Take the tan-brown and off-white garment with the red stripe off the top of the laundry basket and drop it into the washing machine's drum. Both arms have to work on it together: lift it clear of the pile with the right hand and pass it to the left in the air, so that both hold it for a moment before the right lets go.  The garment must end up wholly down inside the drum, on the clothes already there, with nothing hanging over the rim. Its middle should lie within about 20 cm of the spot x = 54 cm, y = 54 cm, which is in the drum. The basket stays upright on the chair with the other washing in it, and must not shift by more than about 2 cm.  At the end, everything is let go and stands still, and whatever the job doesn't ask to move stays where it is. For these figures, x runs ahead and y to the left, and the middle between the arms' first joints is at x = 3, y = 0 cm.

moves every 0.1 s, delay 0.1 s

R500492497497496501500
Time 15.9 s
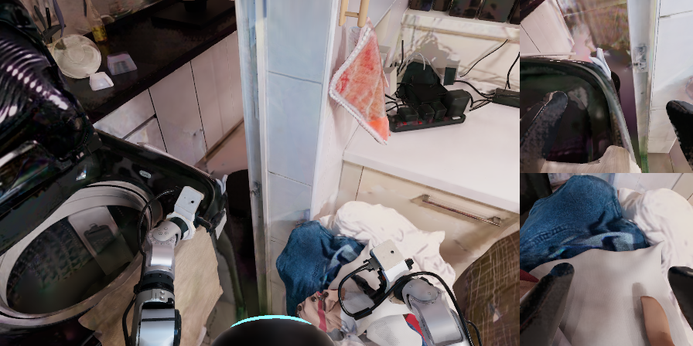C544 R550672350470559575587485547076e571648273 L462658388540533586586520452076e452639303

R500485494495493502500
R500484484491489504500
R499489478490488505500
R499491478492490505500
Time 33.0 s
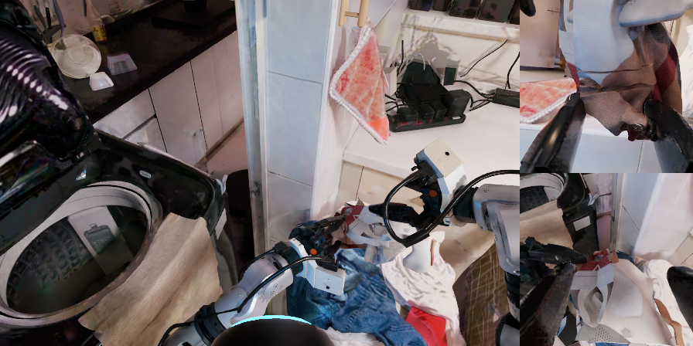C544 R546608345445555563576502565075e575608285 L532635347580511559500598481033e460651299

R501502501 L500496500501499499468
R501502500 L501497499501500500477
L502498499501501500477
L501498500501500500477
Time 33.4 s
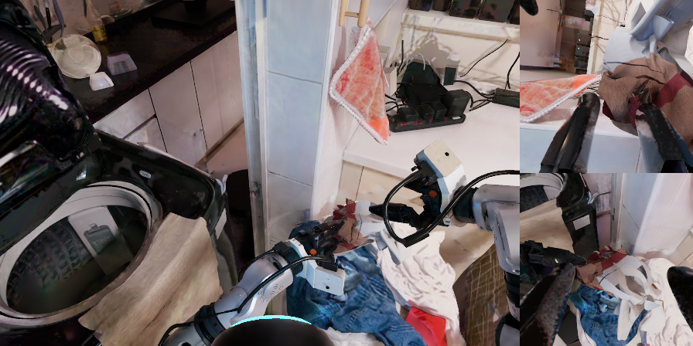C544 R547609345446555563577502564075e575608285 L532634347580510559501598481024e460651299

R505489495501503500500
R511479490501505500500
R519466483500509500500
R525460479499511500500
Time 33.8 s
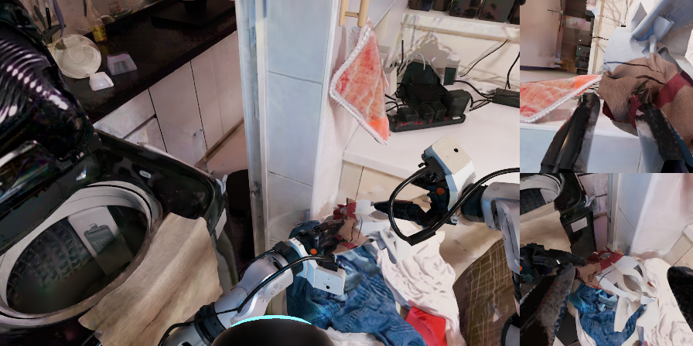C544 R549601342448553567579501561075e575604283 L532634347580510559501598482024e460651299

R520477487497509500500
R513497496496506500500
R506509501496503500500
R502505501
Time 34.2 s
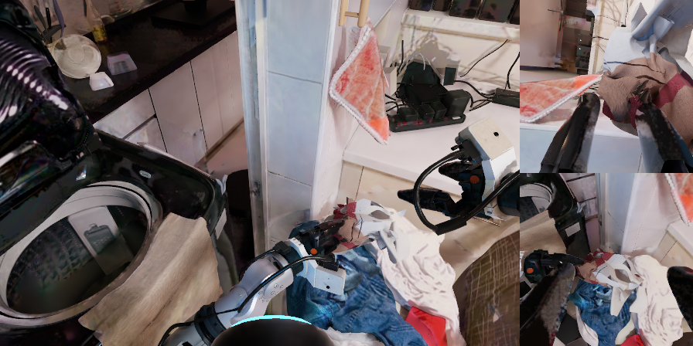C544 R554595338453554570584501555075e574598280 L532634347580510560501598482024e460651299

R501503500
hold
hold
hold
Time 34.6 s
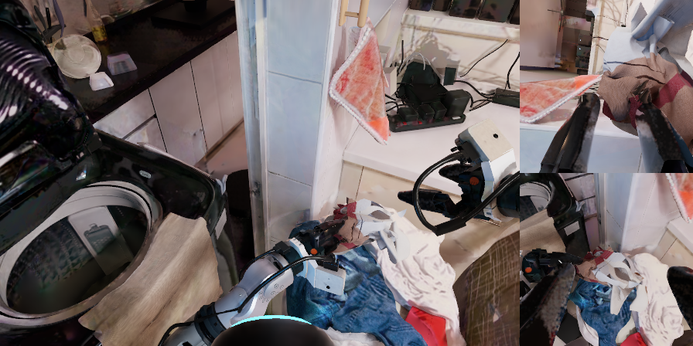C544 R554595338454554570584502554075e575598280 L532634347580510559501598482024e460651299

hold
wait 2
L499497500
L499493499
L499486499
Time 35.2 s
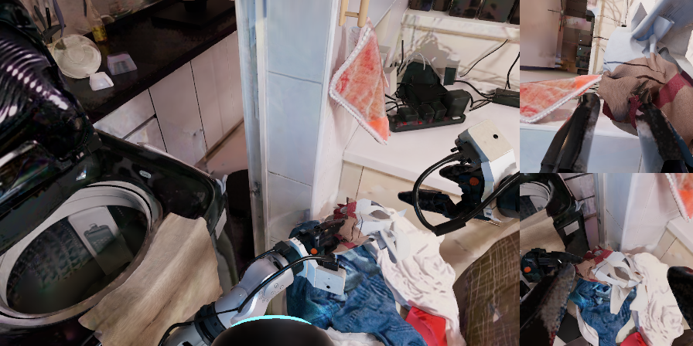C544 R554595338454555570584502554075e575598280 L532633347580510559501598482024e461650300

L498480499
L497475500
L497473499
L497471499
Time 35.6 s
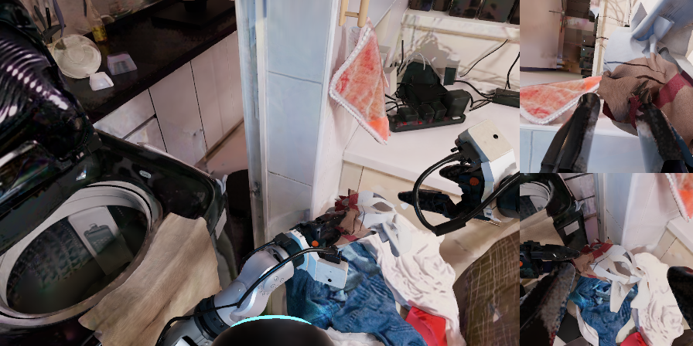C544 R554595338454555570584502554075e575599280 L531625347580510560500599484024e462646302

L497471499
L496474500
L496476500
L496481500
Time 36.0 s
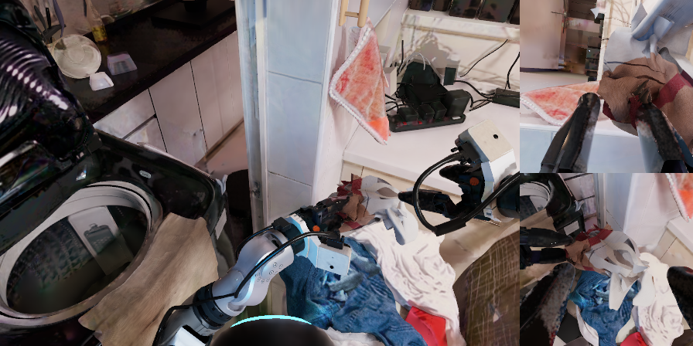C544 R554595338454555570584502554075e575599280 L531615346580509559500599484024e463641305

L497485501
L497493502
L498498503
L498500502
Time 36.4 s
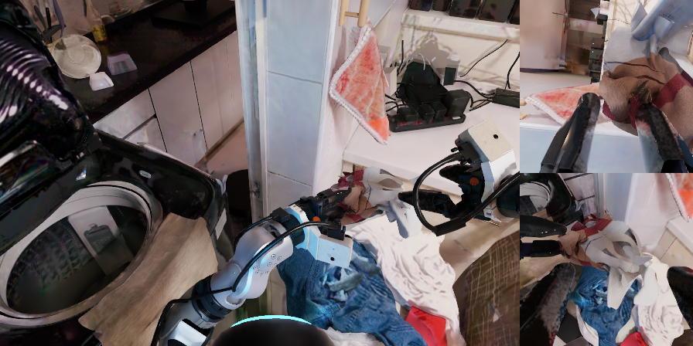C544 R554595338454555570584502554075e575599280 L531611346580509559501599484024e464638306

L498500502
L498500502
L498500502
hold
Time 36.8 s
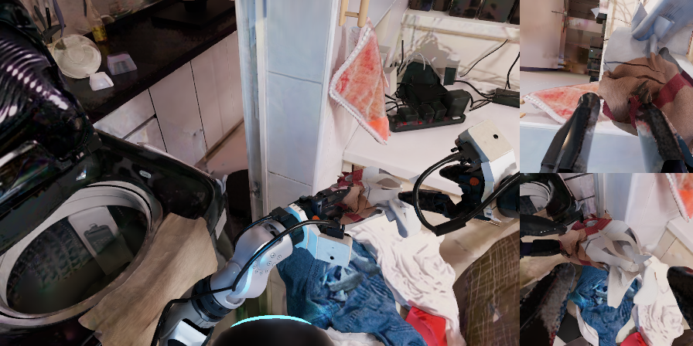C544 R554595338454555570584502554075e575599280 L530611346580510560501598482024e464638306

hold
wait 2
L497499500
L493499500500498500490
L486497500500496500490
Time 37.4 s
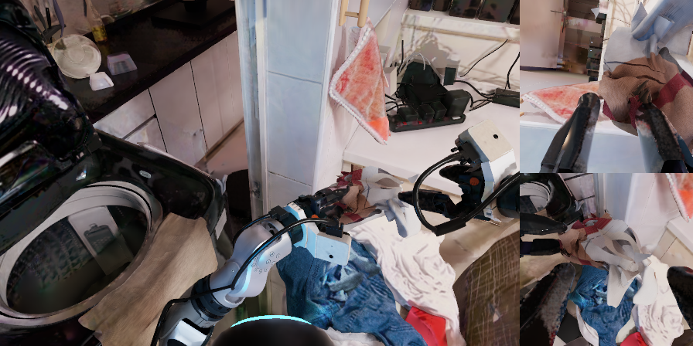C544 R554595338454555570584502554075e575599280 L530610346580510559501598482024e463638306

L481496500500494500490
L473495502500491500490
L469494502501489500490
L463493502501488500490
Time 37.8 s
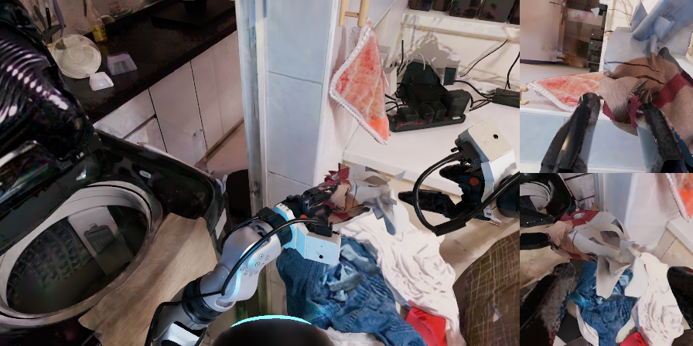C544 R554595338454555570584502554075e575599280 L523609346575511565502598482024e459638306

L459492502501487500490
L456491502500486500490
L456492502500485499490
L469495502500489499490
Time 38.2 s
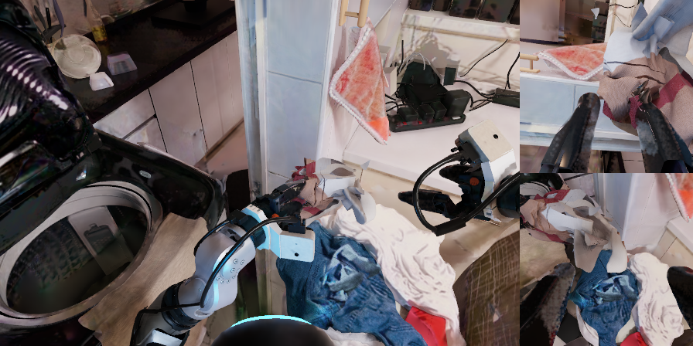C544 R554595338454555570584502554075e575599280 L509606346565511576504598482024e453637304

L468495503501489499490
L464496503500487500490
L468496504500488500490
L468497503500488499490
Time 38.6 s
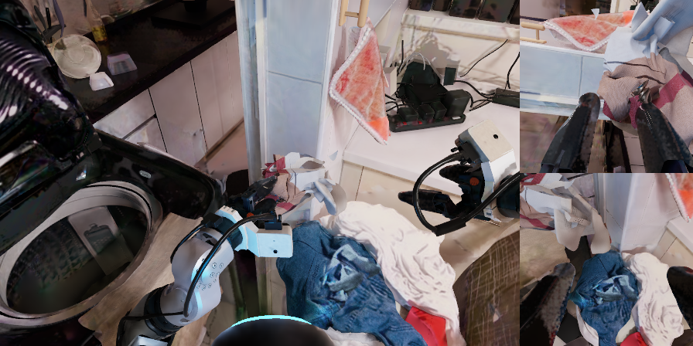C544 R554595338454555570584502554075e575599280 L500604346556511582506598483024e449636303

L463498504500487500490
L468498504501488500490
L468498504500488500490
L463499504500486500490
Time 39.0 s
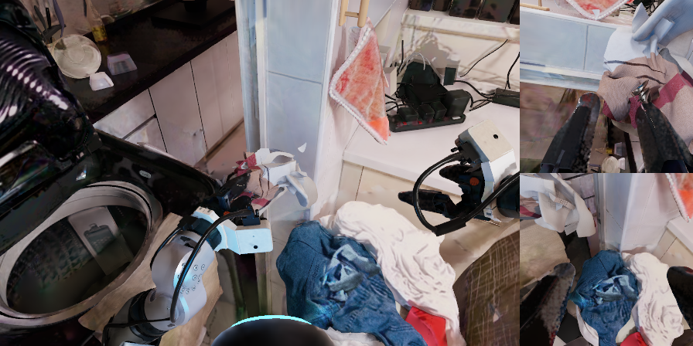C544 R554595338454555570584502554075e575599280 L489603347545510589508598484024e444635301

L468500505500487500490
L467500504500487500490
L463499505500485500490
L467500504501487500490
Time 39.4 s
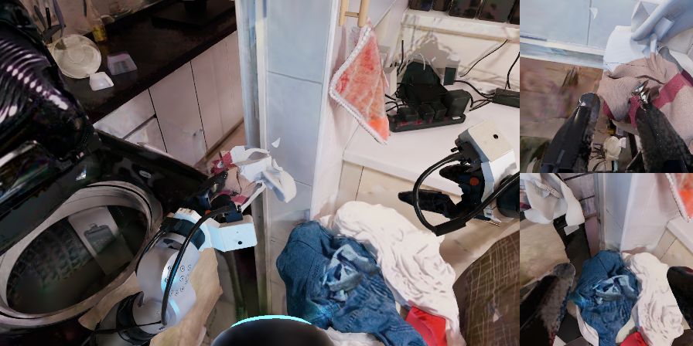C544 R554595338454555570584502554075e575599280 L478602348531511595510598485024e440634299

L467500504501487499490
L461500505500485500490e484494488
L467499504500487500490e485492489
L467501505500487500490
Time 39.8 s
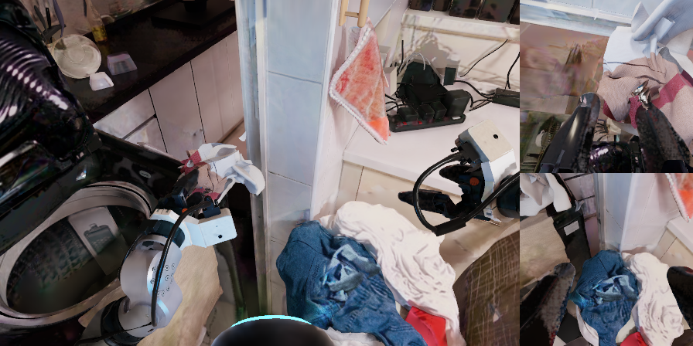C544 R554595338454555570584502554075e575599280 L468602349518509598512599488024e436633296

L466505506498487500490
L469503505499488500490
L465500504500486500490
L460500505501484500490
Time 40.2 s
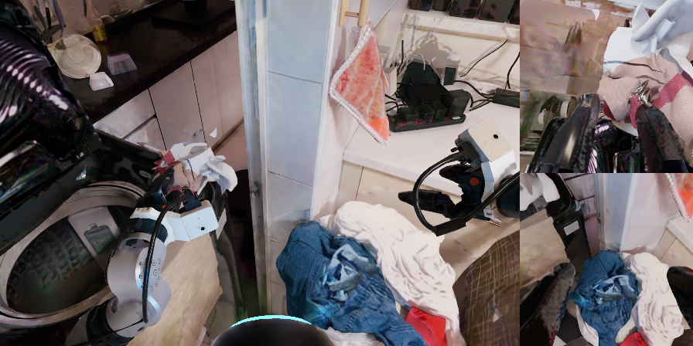C544 R554595338454555570584502554075e575599280 L459602351506511599514598488024e432632293

L465500504501486501490
L464500504501486500490
L459499504501485500490
L464500504501486501490
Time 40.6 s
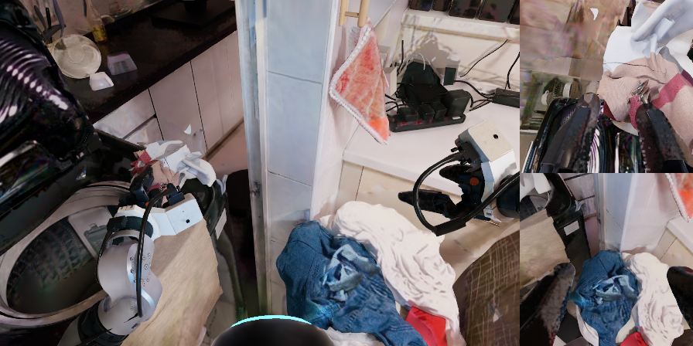C544 R554595338454555570584502554075e575599280 L447602353490511599517598491024e430631291

L464501504500486501490
L461500504500485501490
L466501503500487501490
L464501503500486502490
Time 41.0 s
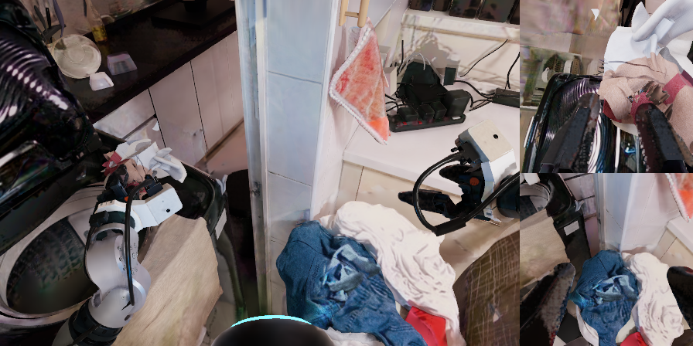C544 R554595338454555570584502554075e575599280 L436603355477512597519598492024e429631289

L459501504501484502490
L464501502500486502490
L464502503500486502490
L460502503500485502490
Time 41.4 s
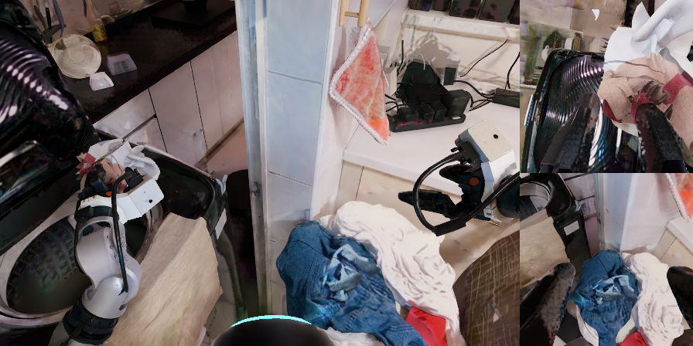C544 R554595338454555570584502554075e575599280 L426604357464512593520598495024e429631289

L467501502500487502490
L466502502499487502490
L462502503499485503490
L468502503499487503490
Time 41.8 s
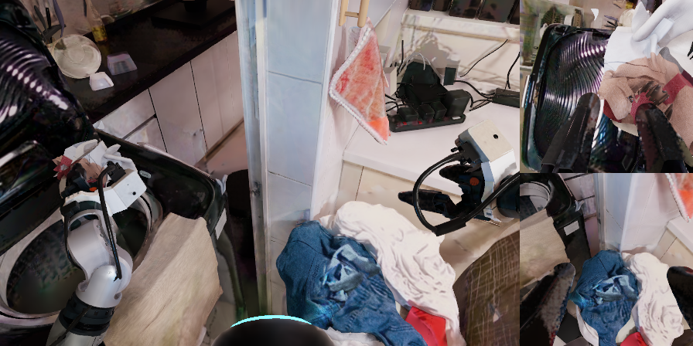C544 R554595338454555570584502554075e575599280 L416604358453512587521598497024e429630289

L468508503499487502490
L465510504499486502490
L470509502498488502490
L471512501498488502490
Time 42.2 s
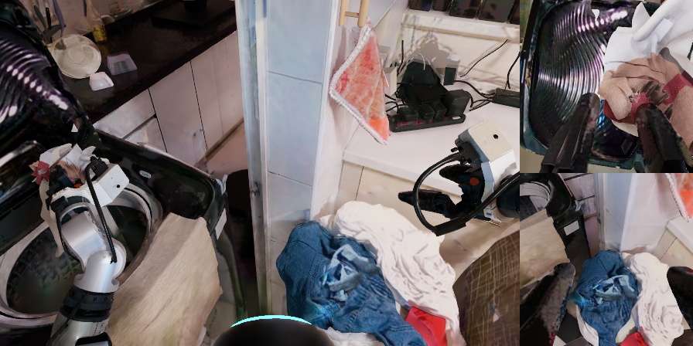C544 R554595338454555570584502554075e575599280 L405608361440514579522597499024e431630291

L470518503497488502490
L476514502498490502490
L478519501497491501490
L479524501497491501490
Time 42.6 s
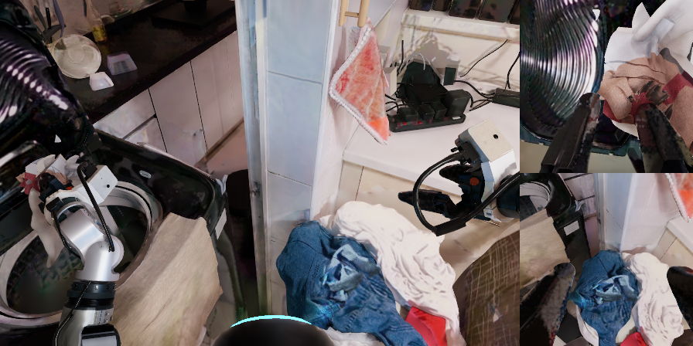C544 R554595338454555570584502554075e575599280 L397614362432517572524597499024e433631294

L484520501497493501490
L486524501497494500490
L486528501497494499490
L490524501497495499490
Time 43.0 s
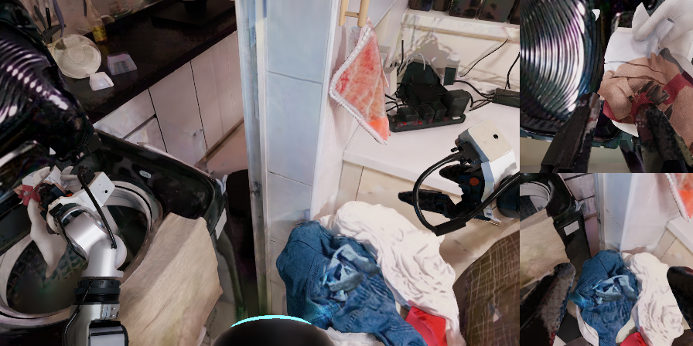C544 R554595338454555570584502554075e575599280 L393624364428522566527596498024e435633295

L489522499497495500490
L490521500497496501490
L491524501496496500490
L493514500497497501490
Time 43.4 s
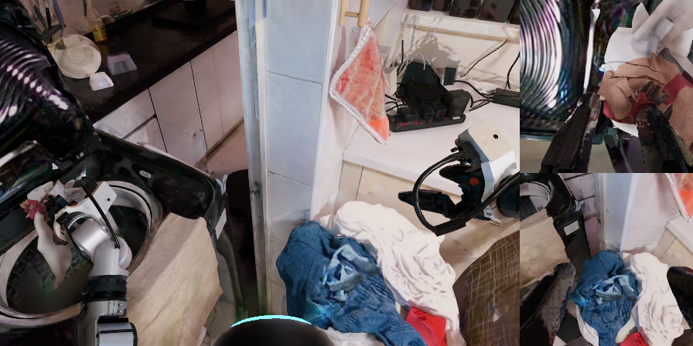C544 R554595338454555570584502554075e575599280 L390634365426527561531595496024e437634297

L494510500498498501490
L494506500
L495508501499498501490
L496505501
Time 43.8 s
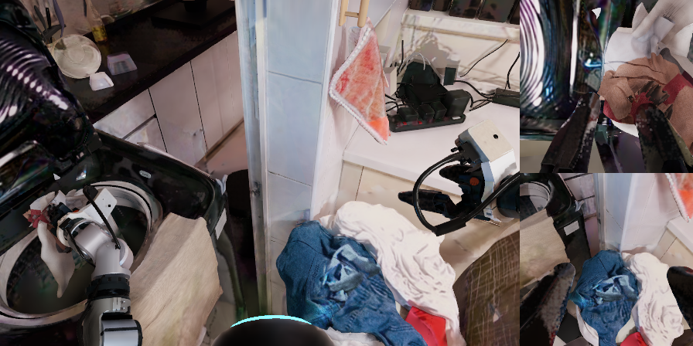C544 R554595338454555570584502554075e575599280 L388638365425529559533594495024e439635298

L496505500
L496503500499499503490
L497503501
L497504500498499502490
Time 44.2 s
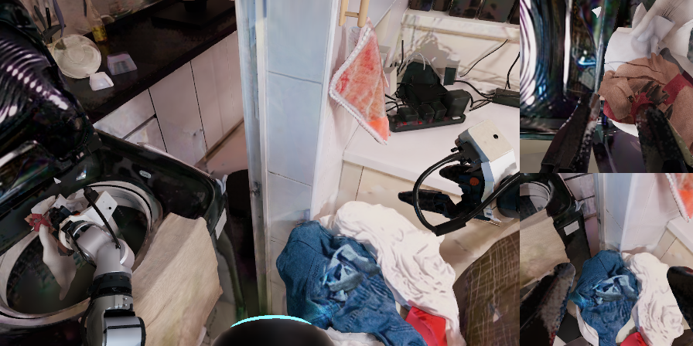C544 R554595338454555570584502554075e575599280 L388641365424531558534594495024e440634299

L497500500
L498497500
L498495500500500503490
L499493501500500503490
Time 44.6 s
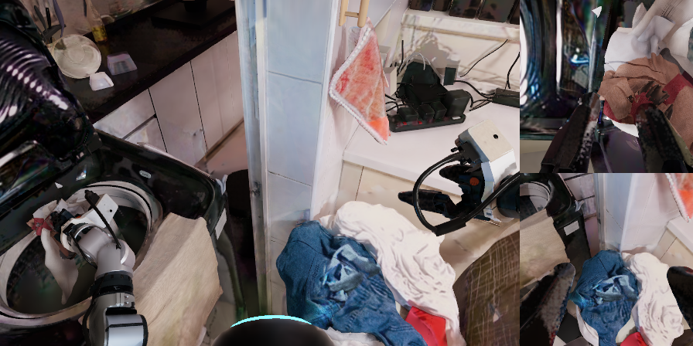C544 R554595338454555570584502554075e575599280 L387644365424532557535594494024e440634299

L499493501500500503490
L499493500500500504490
L498494500500501504490
L499494500500501504490
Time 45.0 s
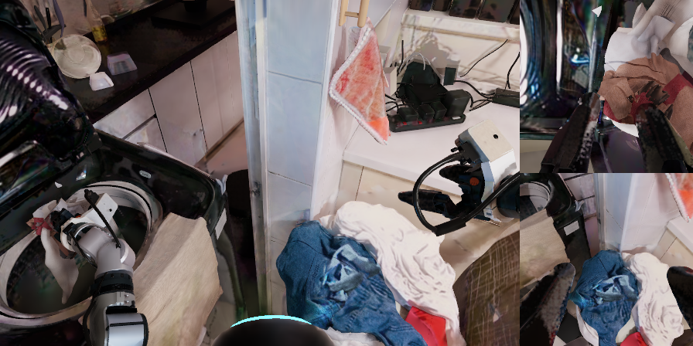C544 R554595338454555570584502554075e575599280 L387643365424531557534594494024e440634299

L499496500
L498497499
L498499499
hold
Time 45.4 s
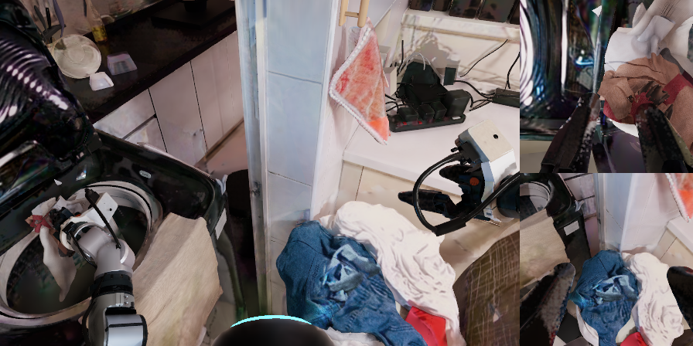C544 R554595338454555570584502554075e575599280 L387642365424530558532594494024e440634299

hold
hold
hold
L500500499499499500540
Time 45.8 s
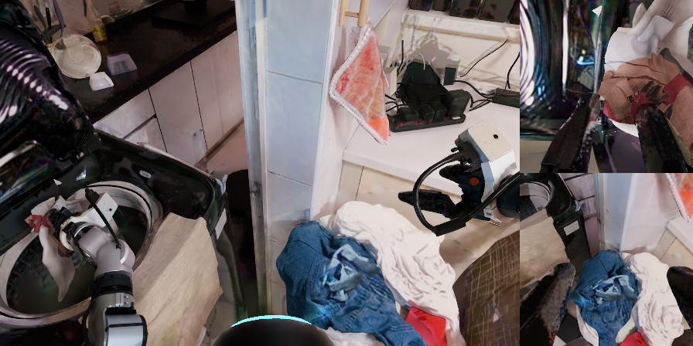C544 R554595338454555570584502554075e575599280 L387642365424530557532595494024e440634299

L500500500500499500540
L500501500500500499540
L501502500500500499526
L502502501500501498512
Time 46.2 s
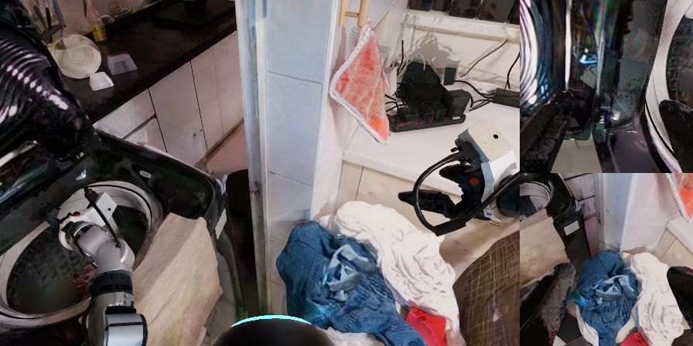C544 R554595338454555570584502554075e575599280 L387641365423528557531595494068e440634299

L501502500
L501502500
hold
hold
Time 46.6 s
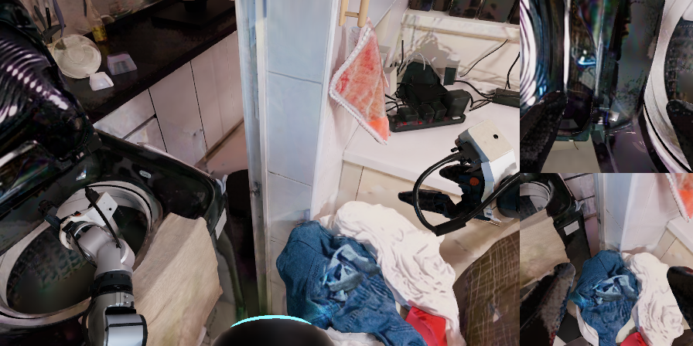C544 R554595338454555570584502554075e575599280 L387642365424529557532595494076e440634299

L504495497500499496500
L508489495501499492500
L514478492502499487500
L518473490502500484500
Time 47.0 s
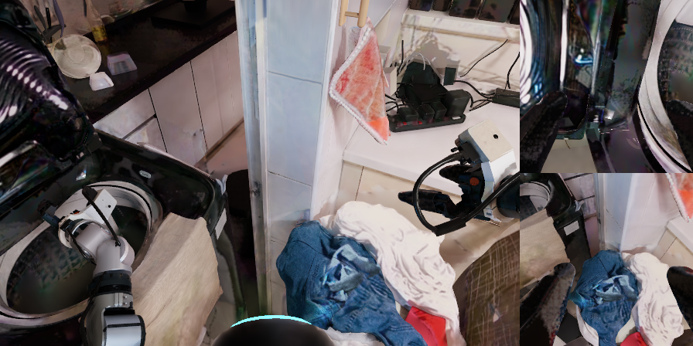C544 R554595338454555570584502554075e575599280 L389640364426535557539592495076e439633299

L521469489502500483500
L522468490503500483500
L515481493501499489500
L506493496500499496500
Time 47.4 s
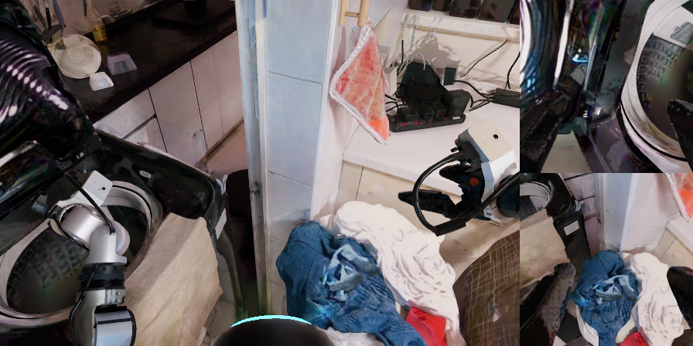C544 R554595338454555570584502554075e575599280 L397628361436549559559581498076e438628298

L501500498
hold
hold
hold
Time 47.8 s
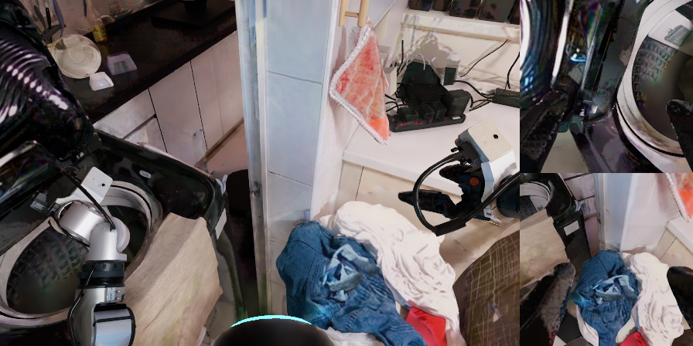C544 R554595338454555570584502554075e575599280 L397628361436549559559580498076e438627299

hold
hold
hold
hold
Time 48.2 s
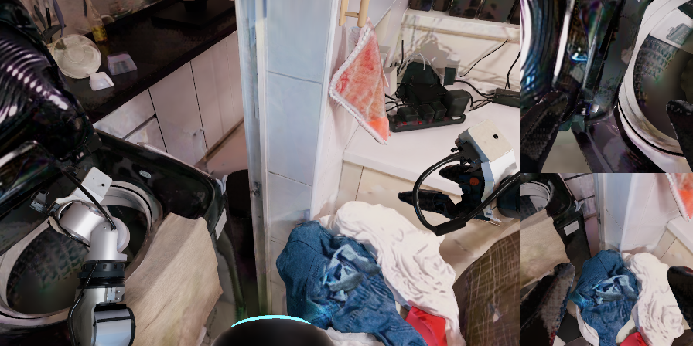C544 R554595338454555570584502554075e575599280 L397628360435549558559581498076e438627299

hold
hold
hold
hold
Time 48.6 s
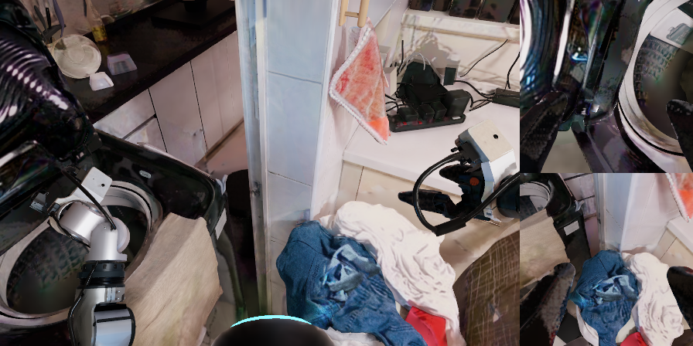C544 R554595338454555570584502554075e575599280 L397628360435549558559581498076e438627299

hold
hold
hold
hold
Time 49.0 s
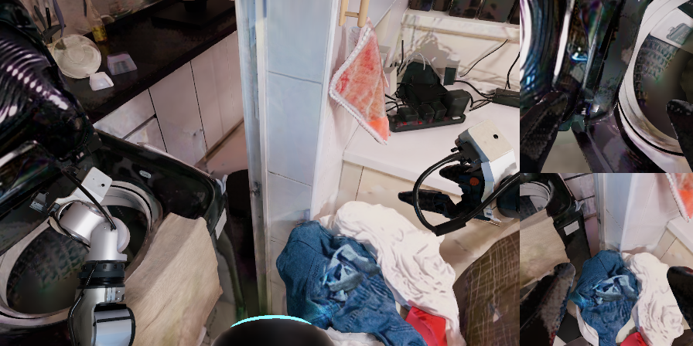C544 R554595338454555570584502554075e575599280 L397628360435549558559581498076e438627299

hold
hold
hold
hold
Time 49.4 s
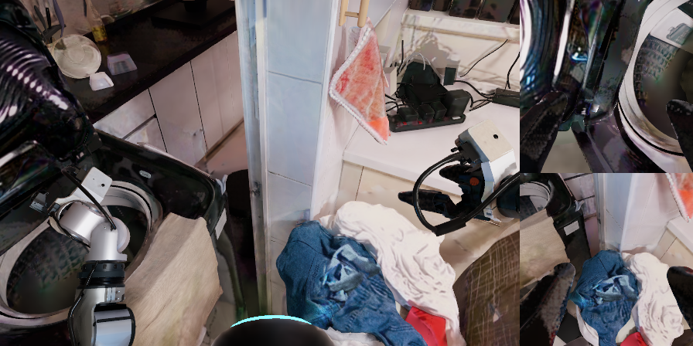C544 R554595338454555570584502554075e575599280 L397628360435549558559581498076e438627299

done
